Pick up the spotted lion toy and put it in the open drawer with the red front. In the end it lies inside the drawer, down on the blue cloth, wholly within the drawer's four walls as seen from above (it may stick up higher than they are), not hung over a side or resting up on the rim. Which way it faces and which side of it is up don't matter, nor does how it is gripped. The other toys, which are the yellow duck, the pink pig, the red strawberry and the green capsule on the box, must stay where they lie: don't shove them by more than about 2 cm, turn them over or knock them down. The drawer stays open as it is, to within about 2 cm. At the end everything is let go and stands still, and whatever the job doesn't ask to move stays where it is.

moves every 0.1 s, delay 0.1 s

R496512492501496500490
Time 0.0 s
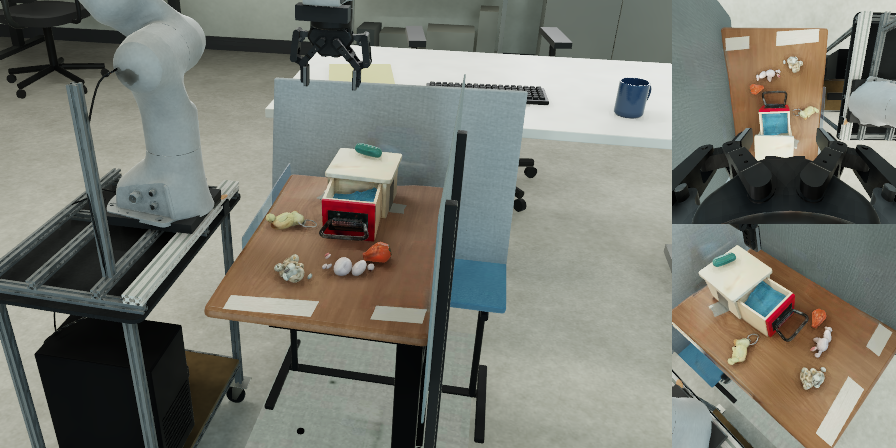C530 R493607560499600500403499522085e378521585

R492524484502492499490
R491526483502492499490
R487535478503490500500
R485539474502489500500
R485541472502487500500
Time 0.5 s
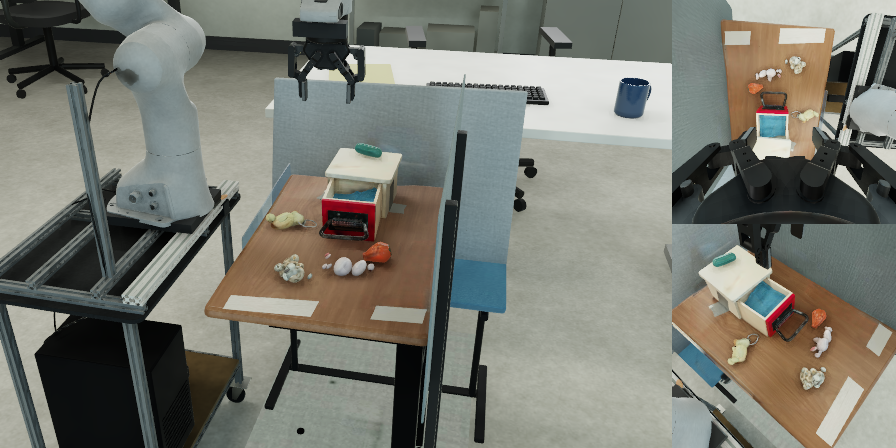C530 R490613556500600504401499514075e378520583

R485544470502487500500
R485546469503486501500
R486545470502487501500
R485546469502486502500
R485547469502486502500
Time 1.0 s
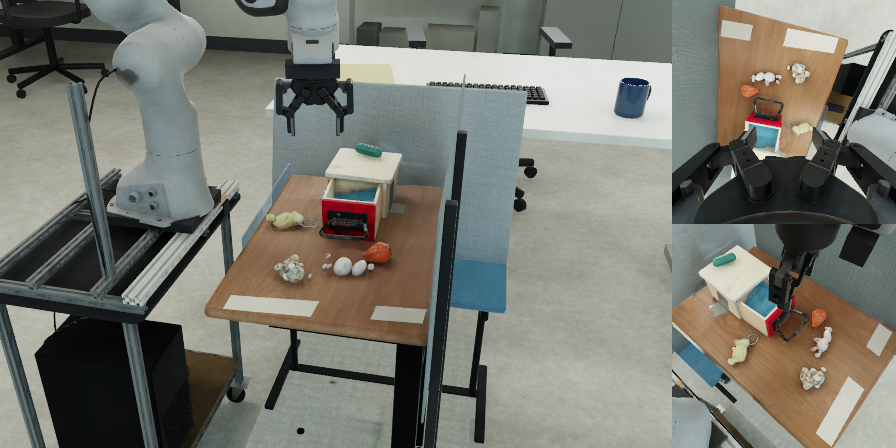C530 R485627547501600509400501499075e380519580

R485546470502486502500
R485548470502486503500
R485549471502486503500
R485548472502487503500
R486550473502486504500
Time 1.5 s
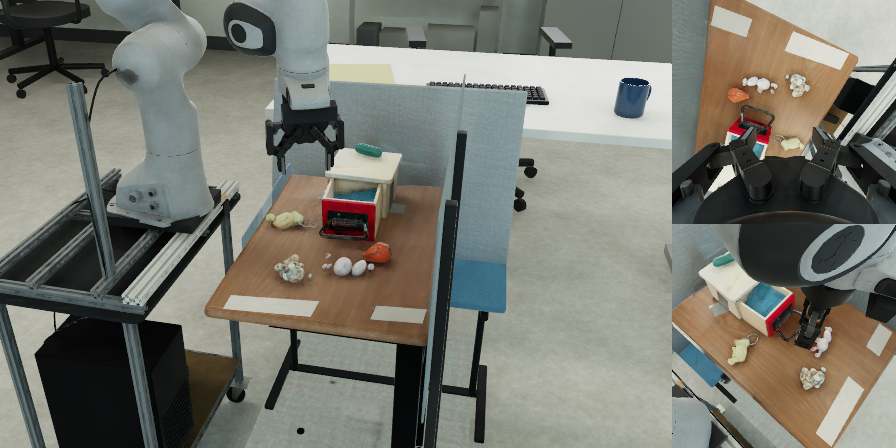C530 R481641538500599513402502482075e391516575

R486552475502486504500
R488551478502486504500
R492548482503487504500
R495543485503489504500
R498537486502491503500
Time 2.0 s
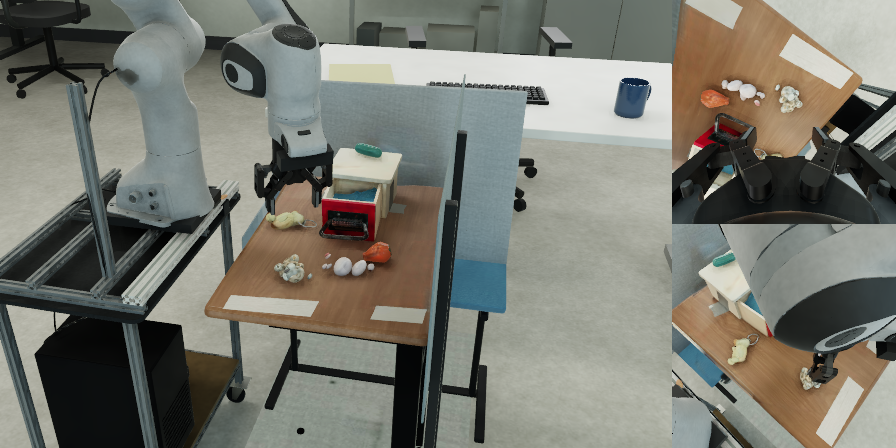C530 R475656531496599516406502466075e407514568

R499532487501492503500
R499527489501494503500
R500520492501495502500
R500517493500497502500
R500515494500497501500
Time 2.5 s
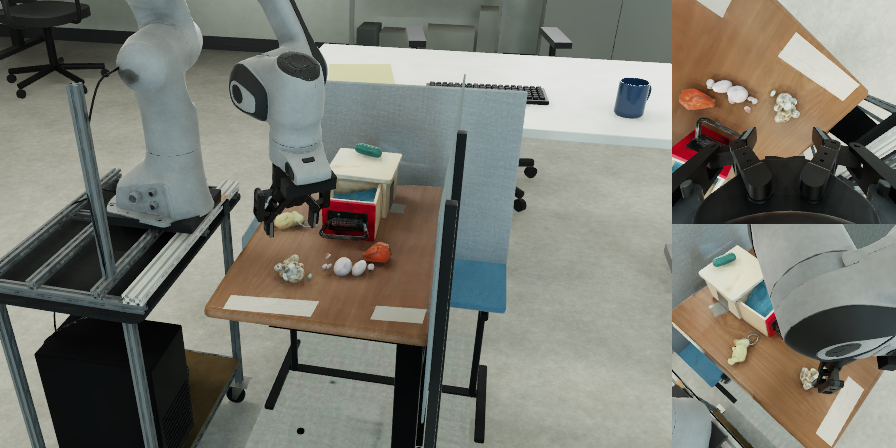C530 R474665528493598518409501459075e421514565

R500515494
R500516494500497501500
R499517494500497502500
R499516494500497502500
R500513495
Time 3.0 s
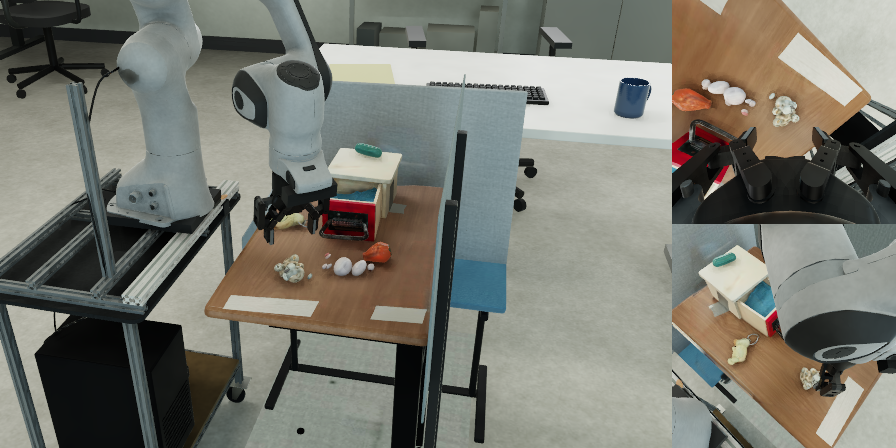C530 R474668527492598519410501456075e426515564

R501511496
R501508497
R502507498
R501507498
R501506498
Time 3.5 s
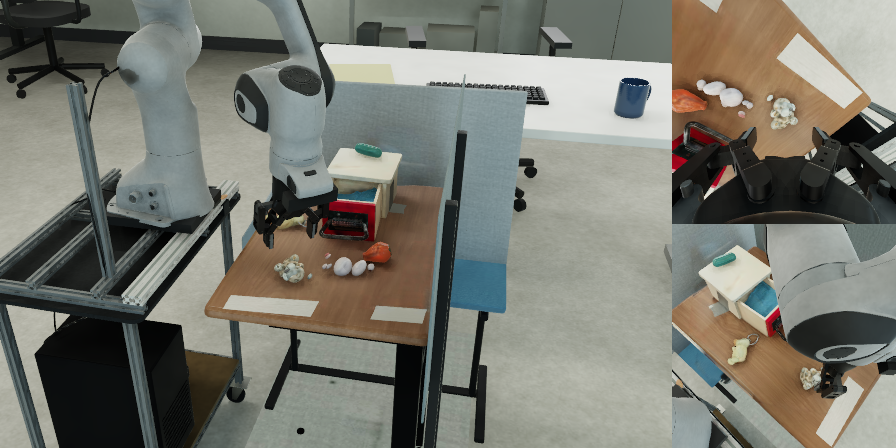C530 R474670526491598519411501455075e429516564

R501506498
R500505498
R500503498
hold
hold
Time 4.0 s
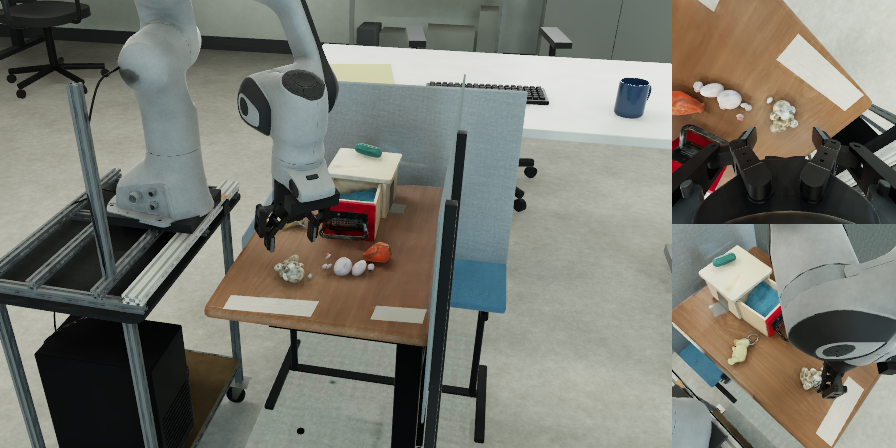C530 R474671526490598518411499454075e432516564

hold
R500498501
R500498501
R500498501
R500498501
R500498501
R500498501
R500498501
R499512503
R498524505
R496525505
R492533505499499503500
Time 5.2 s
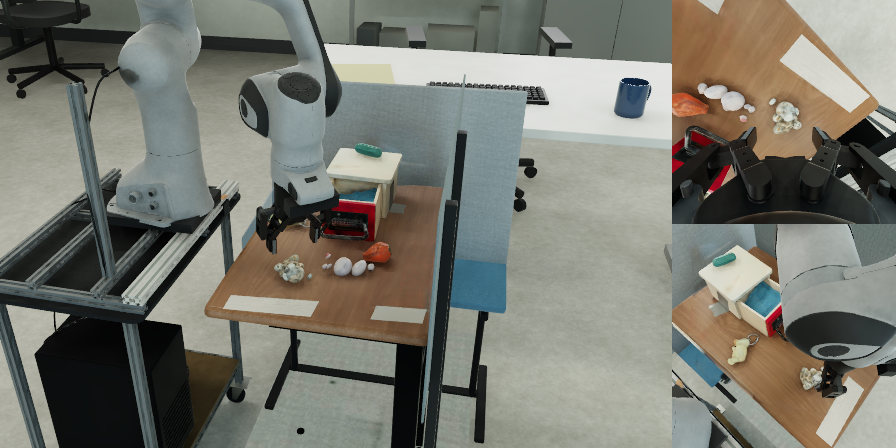C530 R475673526494598520411503456075e434517564

R491535504498499504500
R492533503499499504500
R492530501499499504500
R494526500499499503500
R497522498
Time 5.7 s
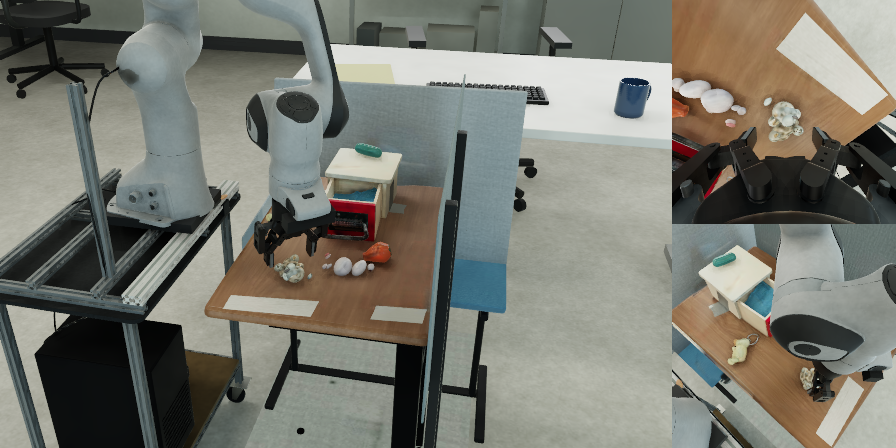C530 R473682529492598519411501455075e445521563

R499518498
R499516498
R500512498500500502460
R500509498500500502460
R501506498500500501460
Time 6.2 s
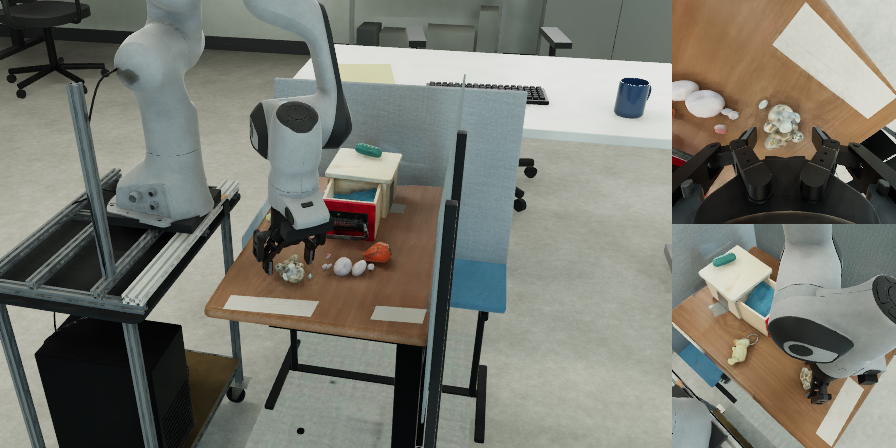C530 R472686529492598518411501455066e450524562

R501504499500500501460
R500501499500500501460
R500499499500500501460
R500499499500500501460
R500499499500500501460
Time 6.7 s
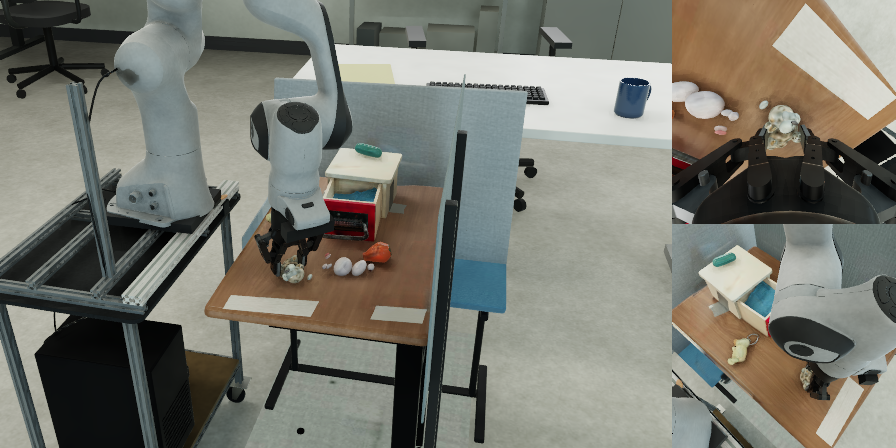C530 R472686529491598518411501455040e450524562

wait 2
R500484500
R500470500
R506451510500504500490
R512437523499508497490
R521436544499511494490
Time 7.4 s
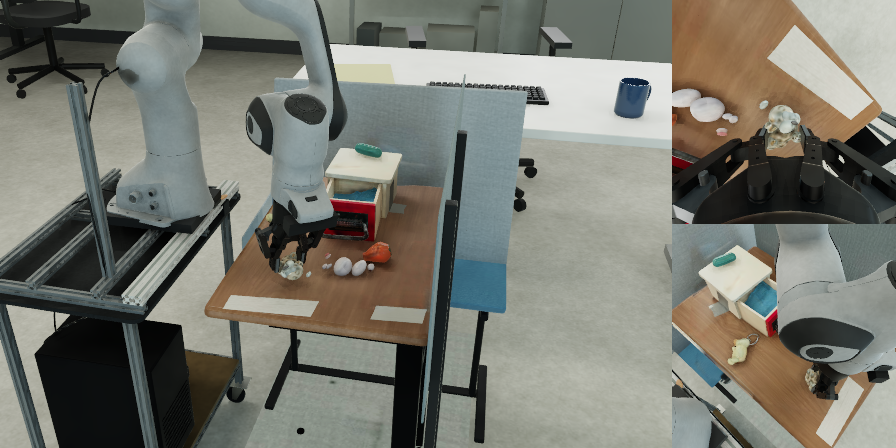C530 R472680525487598515411495455040e443521563

R527440561498513492490
R519458554500510493490
R516470550500508495490
R514479544499508497490
R516482543497509499490
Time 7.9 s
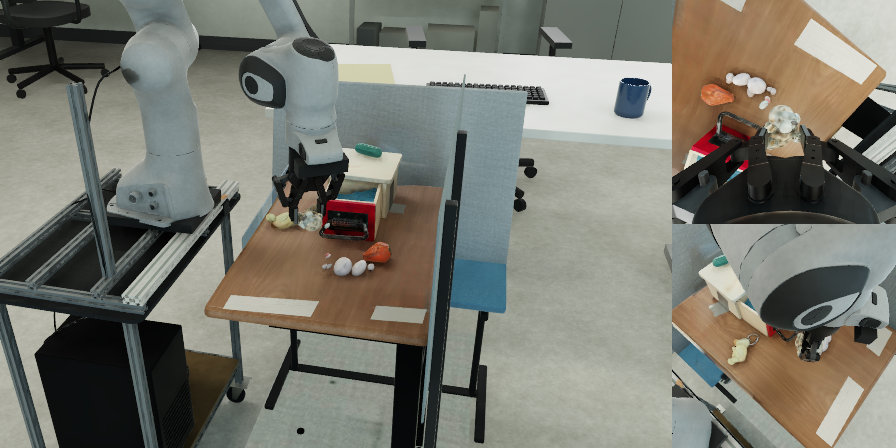C530 R482662539495599513405500468040e417514567

R519486546496509499490
R521488549496509499490
R520490548496509499490
R521493547496509499490
R522496546496509498490
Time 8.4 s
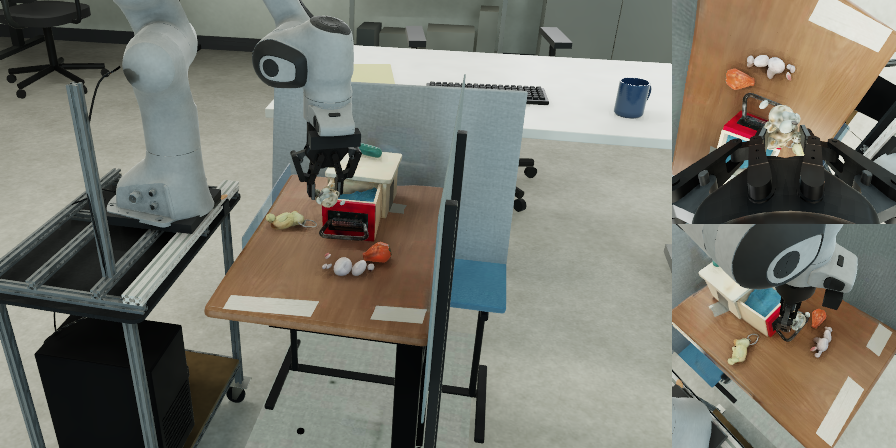C530 R490658555497600508402499480040e413513571

R524497545496510498490
R524500542496509498490
R522502536497508499490
R520505530497507500490
R517508524498506500490
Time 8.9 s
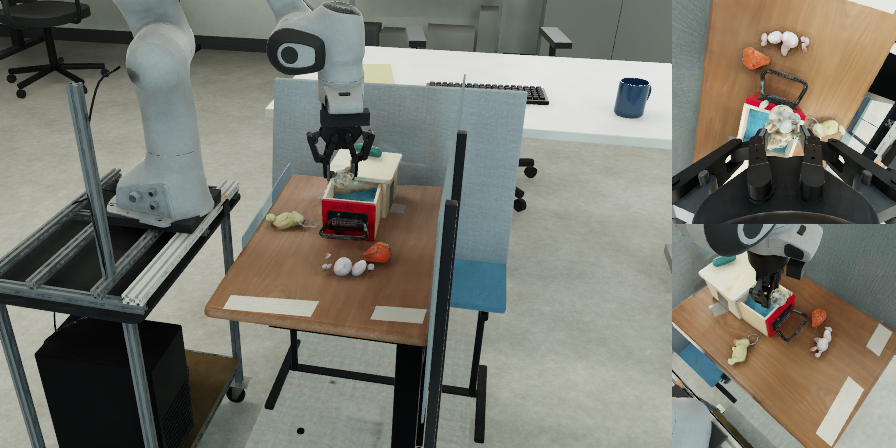C530 R498656570500600503400500491040e415513574

R515510519498505501490
R511511514499504501490
R510511512499503501490
R509510511
R509510512499502501490
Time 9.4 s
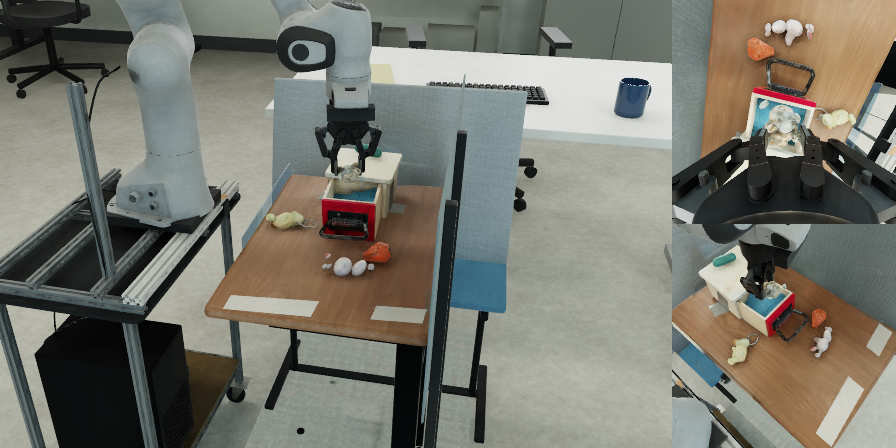C530 R502656575500600501400500496040e418513576

R509510513
R509510513499502501490
R509510513
R507509510
R506509507
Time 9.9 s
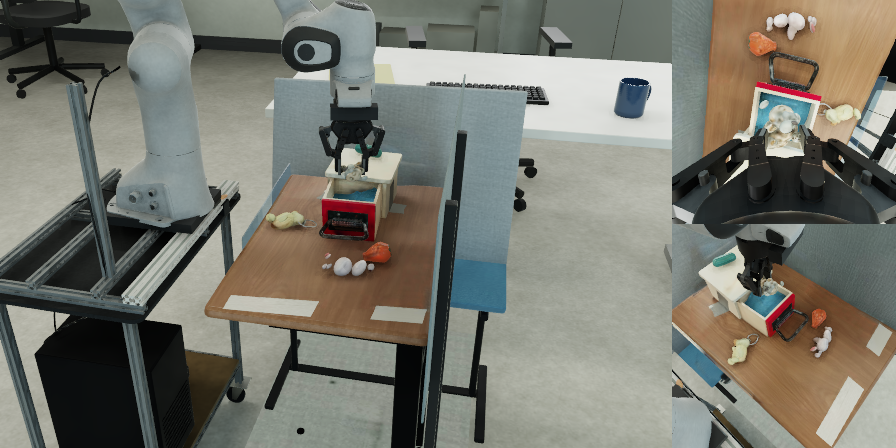C530 R504657578500600500400500498040e421513576

R505508505
R504508505
R503507505
R503507505
R503507504
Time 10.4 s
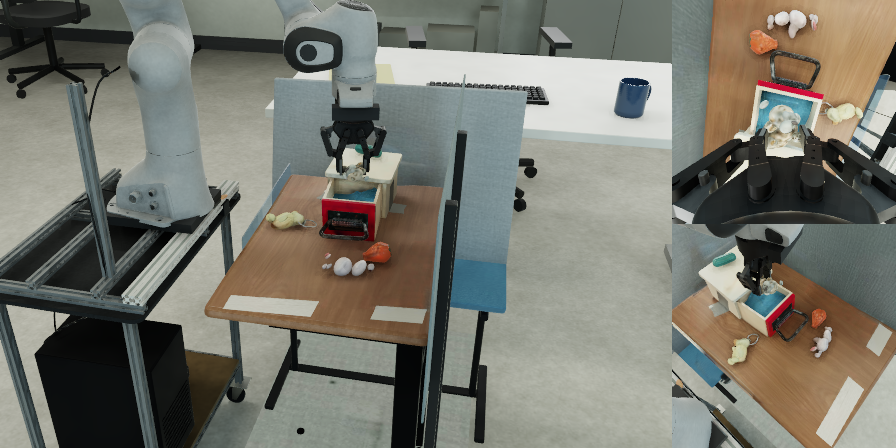C530 R504658579500600500400500498040e422513577

R502505503
R502503502
hold
hold
R500498500
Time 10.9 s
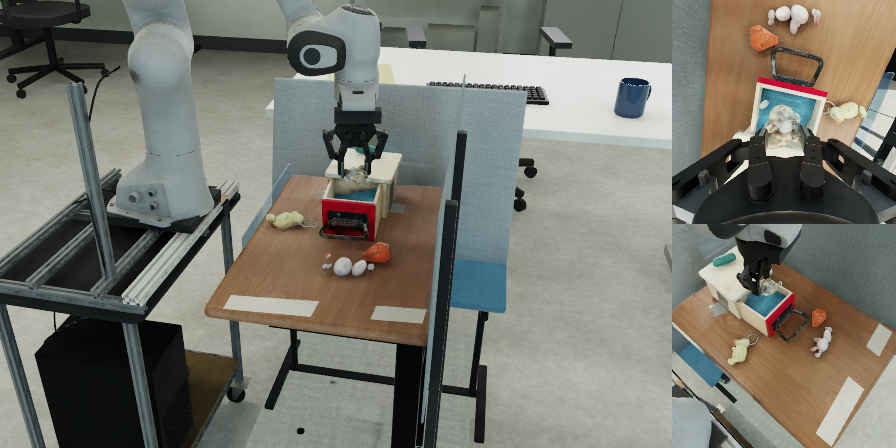C530 R505660580499600500400499498040e425514577

R499498500
R498498500
R498498500
R498498500
R498498500
R498498500
R498498500
R498507500
R498514500
R497515500
R497520500
R498522500
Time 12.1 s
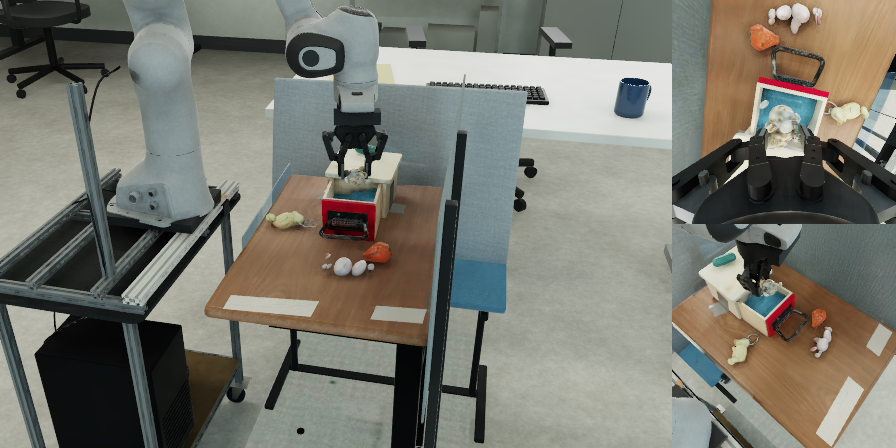C530 R505661580500600500400500498040e427514577

R499523500
R500520500
R500518500
R501517500
R501516501
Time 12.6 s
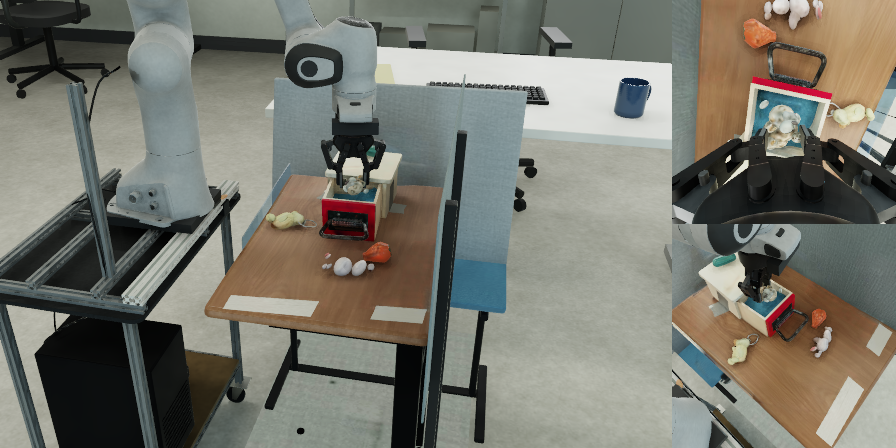C530 R504666579500600500400500499040e431515578

R501514501
R501514501
R502513501
R502511501
R502510501
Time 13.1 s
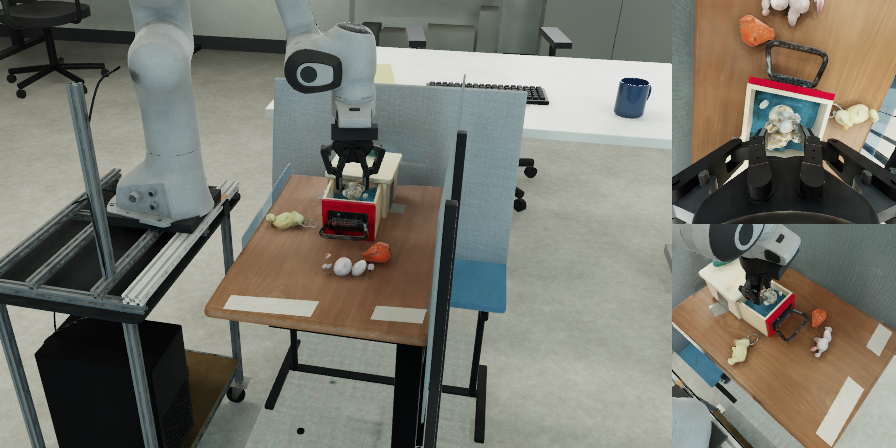C530 R504668579500600500400500500040e434516578

R502508501
R503507501
R503507501
R503507501
R503507501
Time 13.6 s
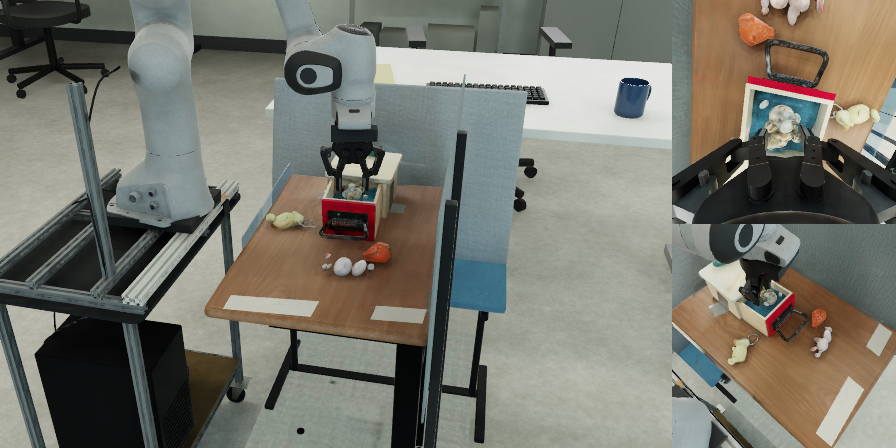C530 R504669579500600500400500500040e435516578

R502505500
R502503500
hold
hold
hold
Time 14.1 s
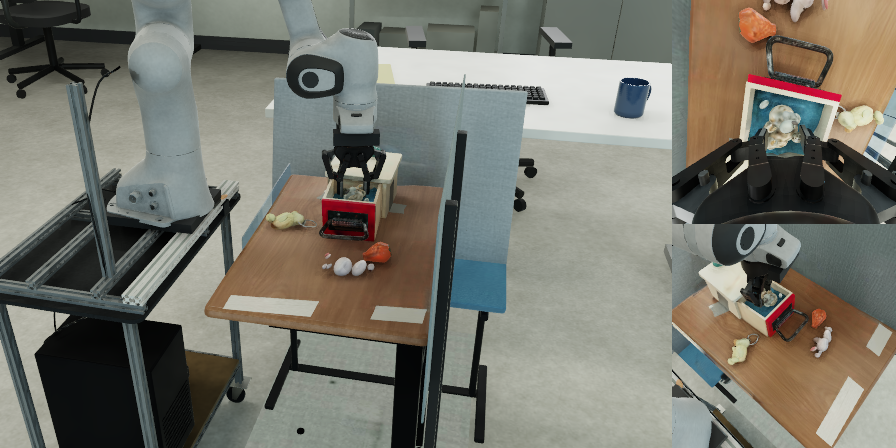C530 R505671579499600500400499498040e438517579

hold
hold
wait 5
R499499500500501500517
R499499500500501500517
R499499500500501500517
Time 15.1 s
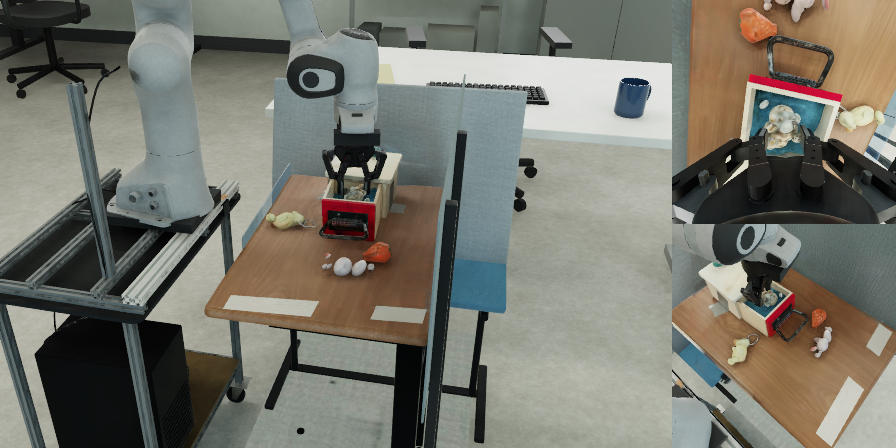C530 R505671579499600500400499498042e438517579

R499499500500501500513
hold
hold
hold
hold
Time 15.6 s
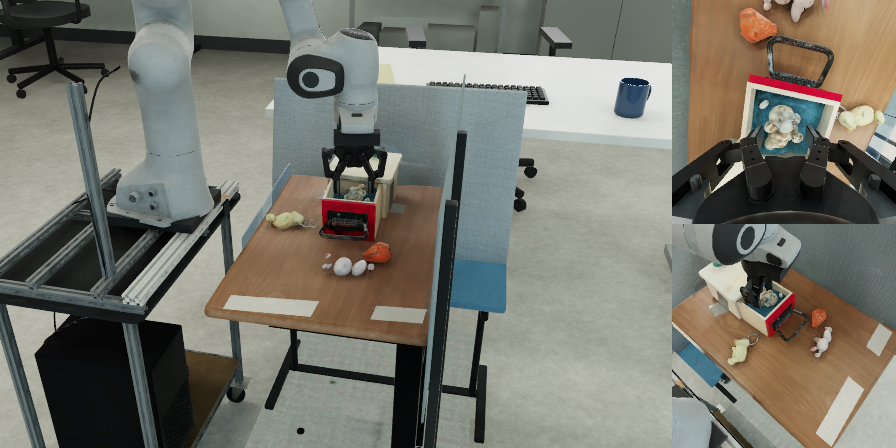C530 R505671579499600500400499498057e438517579

hold
hold
hold
R499488500
R499477500
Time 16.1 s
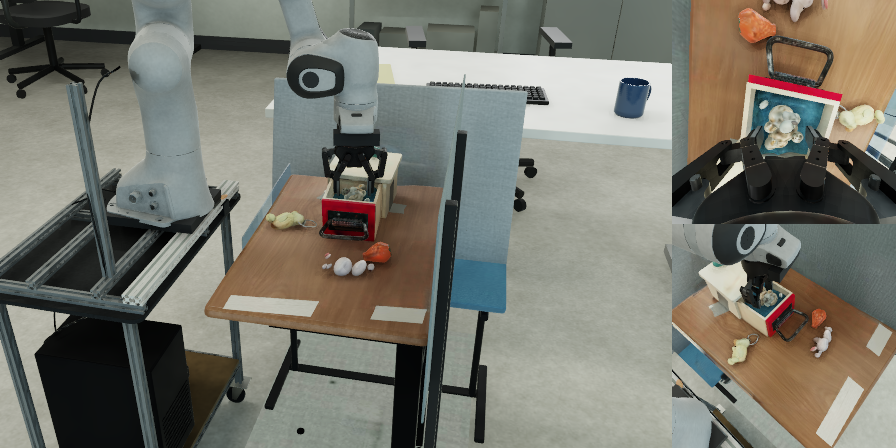C530 R505671579499600500400499499057e437517579

R499459500
R498444500
R499435499
R499431497
R499441496498498499528
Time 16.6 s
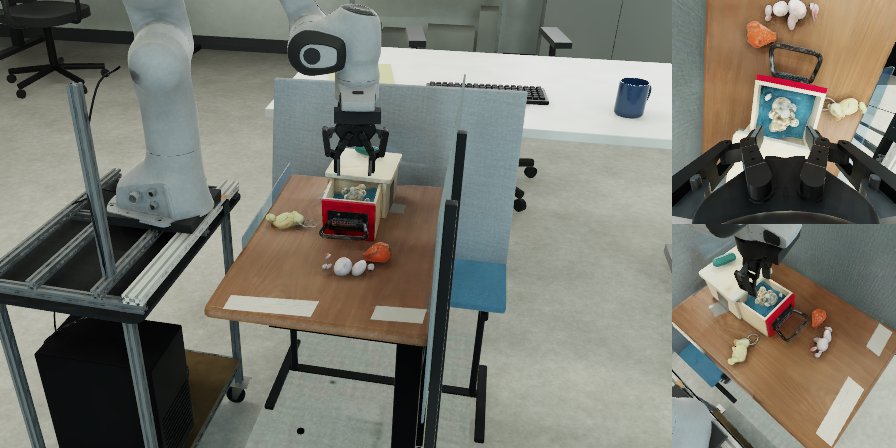C530 R505657581499600502400499500057e424514577

R499452494497498499528
R499471493497499499527
R499486492496499500515
R500496491496499501500
R499501491496499502500
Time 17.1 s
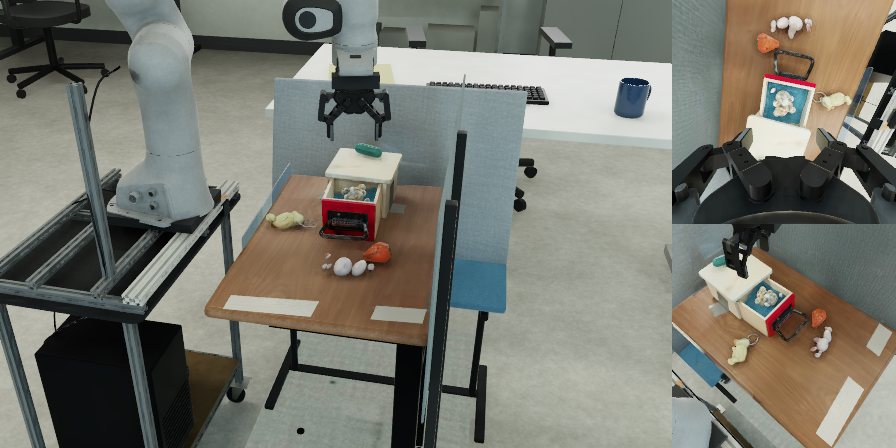C530 R505642582501600503400501500085e407513576

R500502491496499502500
R500502491496499501500
R501501492497499501500
R502501494
R502501495
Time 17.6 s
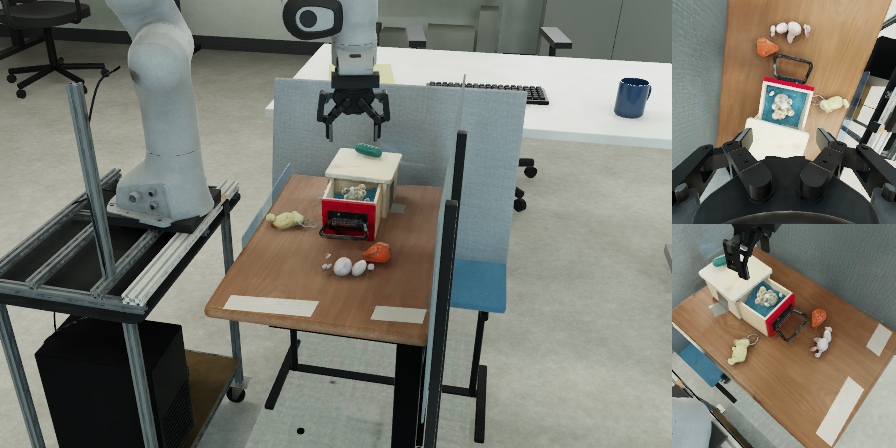C530 R504642580500600501400500499085e407513576

R502501497
R503501499
R503501501
R502501501
R502502501
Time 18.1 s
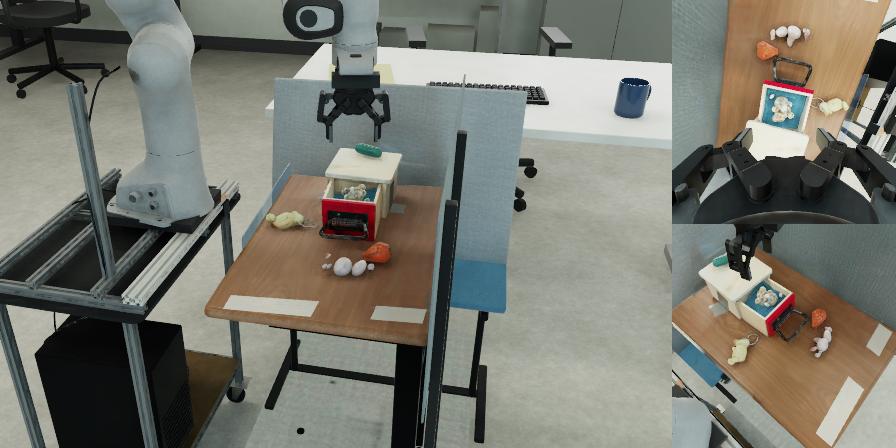C530 R504642579500600500400500499085e407513576

R501502500
R501502500
hold
hold
hold
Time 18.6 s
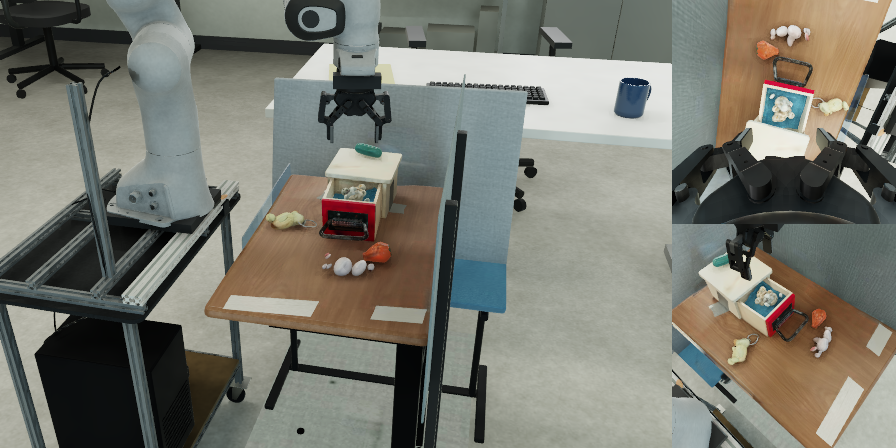C530 R505643579499600500400499499085e408513576

hold
hold
hold
hold
hold
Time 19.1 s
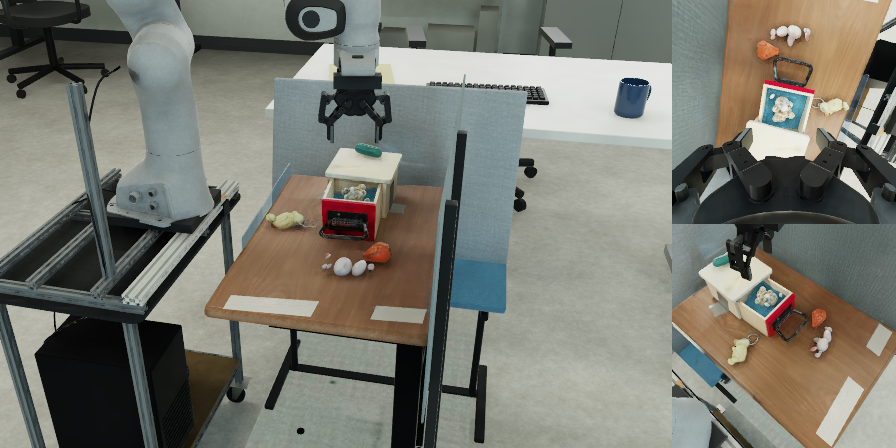C530 R505643579499600500400499499085e408513576

hold
hold
hold
hold
hold
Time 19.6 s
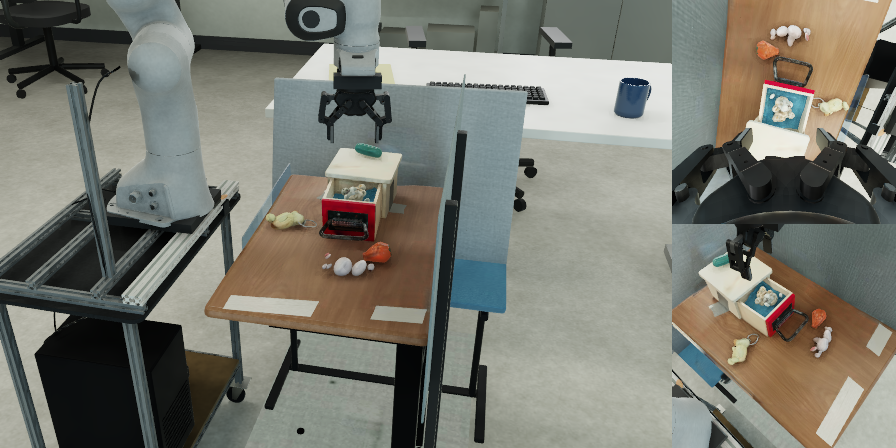C530 R505643579499600500400499499085e408513576

hold
hold
hold
hold
hold
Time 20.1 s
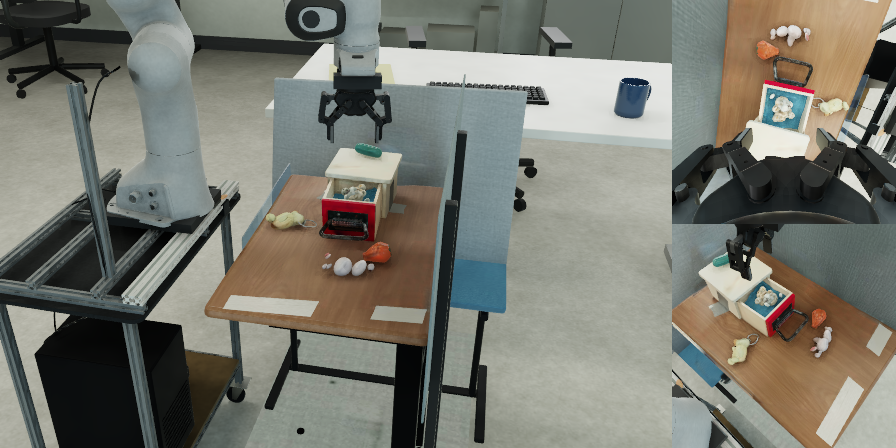C530 R505643579499600500400499499085e408513576

done
